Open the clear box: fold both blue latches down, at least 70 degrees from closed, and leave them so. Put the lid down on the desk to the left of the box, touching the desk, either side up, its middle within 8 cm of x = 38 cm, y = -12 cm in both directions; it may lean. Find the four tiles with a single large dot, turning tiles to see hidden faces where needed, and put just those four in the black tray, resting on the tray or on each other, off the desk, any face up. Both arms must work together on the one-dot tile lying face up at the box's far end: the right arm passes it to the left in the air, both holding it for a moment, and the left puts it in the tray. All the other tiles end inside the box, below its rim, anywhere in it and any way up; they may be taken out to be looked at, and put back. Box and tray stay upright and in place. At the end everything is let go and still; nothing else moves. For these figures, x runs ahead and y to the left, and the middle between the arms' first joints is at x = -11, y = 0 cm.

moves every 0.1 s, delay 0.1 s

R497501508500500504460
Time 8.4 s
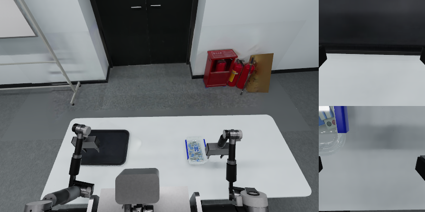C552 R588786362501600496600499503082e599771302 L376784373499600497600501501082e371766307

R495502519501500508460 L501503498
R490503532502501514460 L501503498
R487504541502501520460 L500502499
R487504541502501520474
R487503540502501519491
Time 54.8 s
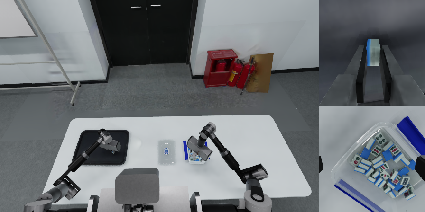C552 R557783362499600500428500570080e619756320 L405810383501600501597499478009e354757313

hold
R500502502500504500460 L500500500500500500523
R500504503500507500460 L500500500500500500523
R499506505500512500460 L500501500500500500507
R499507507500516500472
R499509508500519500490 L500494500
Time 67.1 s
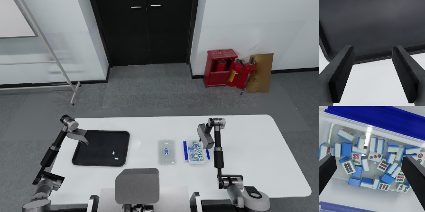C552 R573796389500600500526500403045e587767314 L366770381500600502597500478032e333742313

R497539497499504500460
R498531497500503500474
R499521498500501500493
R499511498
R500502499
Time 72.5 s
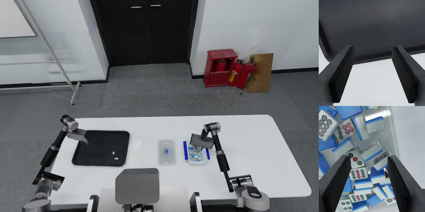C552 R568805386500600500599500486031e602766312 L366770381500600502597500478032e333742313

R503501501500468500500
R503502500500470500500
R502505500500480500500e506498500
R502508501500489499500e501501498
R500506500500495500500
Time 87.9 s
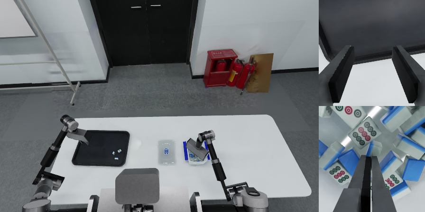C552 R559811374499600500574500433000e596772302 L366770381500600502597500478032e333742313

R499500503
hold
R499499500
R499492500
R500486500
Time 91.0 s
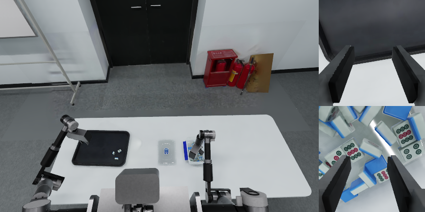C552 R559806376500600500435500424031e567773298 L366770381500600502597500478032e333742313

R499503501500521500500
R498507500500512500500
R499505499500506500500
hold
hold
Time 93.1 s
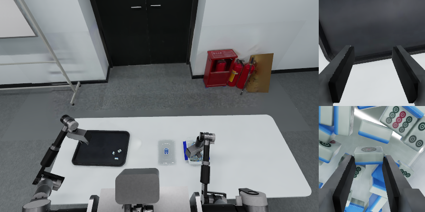C552 R559812376499600500413499451022e562773295 L366770381500600502597500478032e333742313

R500500500500500500494
R500500500500500500494
R500500500500500500504
hold
R500489500
R500478500
R501464502
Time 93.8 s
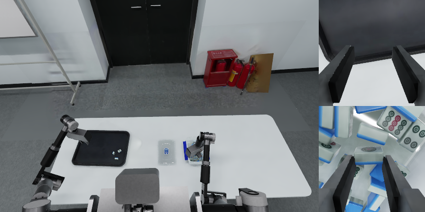C552 R559808376499600499412499452022e561771297 L366770381500600502597500478032e333742313

R500454501
R486451504502497501500
R473453506503494502500
R456466507504491504500
R444479508504490505500e481491508
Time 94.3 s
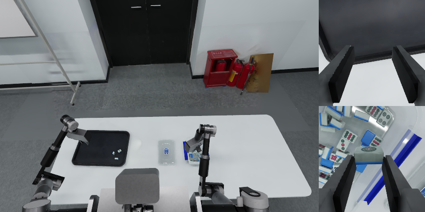C552 R549785377496600503416498445022e557767306 L366770381500600502597500478032e333742313

R440484506504489506500e482492506
R440483507505488506500
R439485506504489505500
R438486506504489506500
R439490504505489506500e485493502
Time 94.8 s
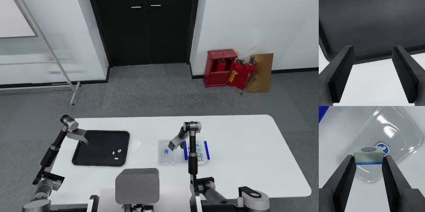C552 R520778379485599507428494430022e546762308 L366770381500600502597500478032e333742313

R438493503505490506500e489494501
R439498503505491506500
R438501501505491506500
R437506498505492506500
R438509498505492506500e493499495
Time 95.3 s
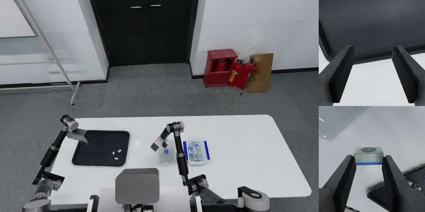C552 R483777380470594514444494418022e537759305 L366770381500600502597500478032e333742313

R441513496505493506500e499501497
R443516497506494505500
R441519495505494505500
R441519495505494506500
R442520494504494506500e501500503
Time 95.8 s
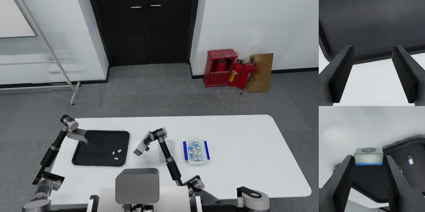C552 R454784378459589519453497412022e532758302 L366770381500600502597500478032e333742313

R445521495505495506500
R452522499505496504500
R458525500503496503500
R468527504502497502500
R477528506
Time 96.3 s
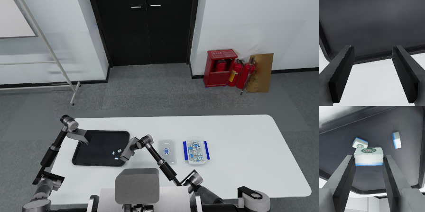C552 R425797377448583521461499408022e533756307 L366770381500600502597500478032e333742313

R482528508
R484527509
R492521506
R500516503
R500507500
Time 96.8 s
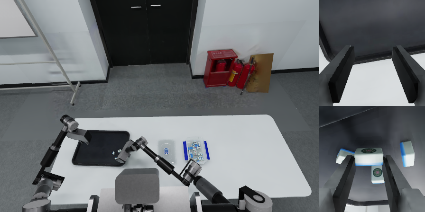C552 R418810379448583521461499408022e533751316 L366770381500600502597500478032e333742313

R501502500
hold
hold
hold
R500500500500500500514
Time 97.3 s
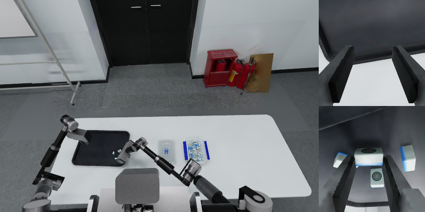C552 R418810379448583521462500408022e534751317 L366770381500600502597500478032e333742313

R500500500500500500508
hold
hold
hold
hold
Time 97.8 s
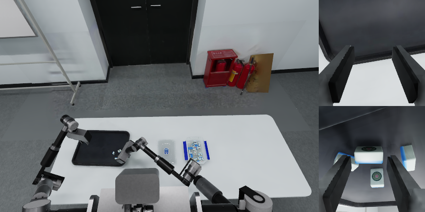C552 R418810379448583521462500408030e534751317 L366770381500600502597500478032e333742313

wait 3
R503490498
R507480497
R511470496
R515465495e503510489
R517460495e500510486
R518458494
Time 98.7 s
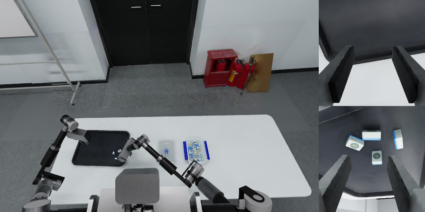C552 R425794376449583521462500408030e537754315 L366770381500600502597500478032e333742313

R522457498
R526457500e502504496
R520468502e496503491
R512480500
R506490500
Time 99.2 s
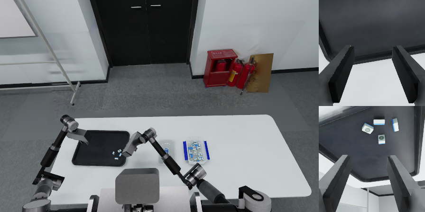C552 R436776376448583521461499408030e538755313 L366770381500600502597500478032e333742313

R501497500
hold
hold
hold
hold
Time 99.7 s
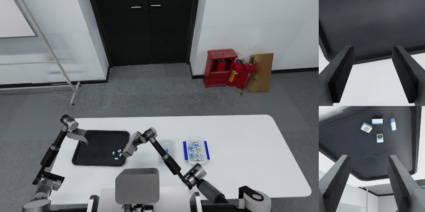C552 R436775376448583521461499408030e538755313 L366770381500600502597500478032e333742313

hold
hold
hold
hold
hold
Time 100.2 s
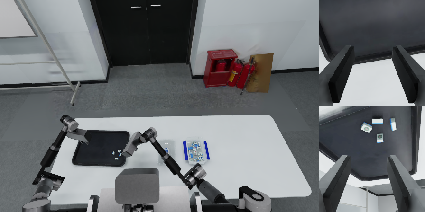C552 R436775376448583521461499408030e538755313 L366770381500600502597500478032e333742313

hold
hold
hold
hold
hold
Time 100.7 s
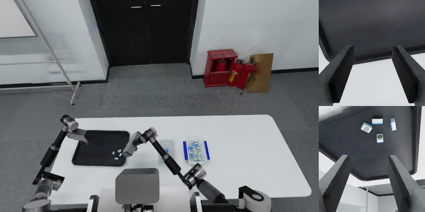C552 R436775376448583521461499408030e538755313 L366770381500600502597500478032e333742313

done
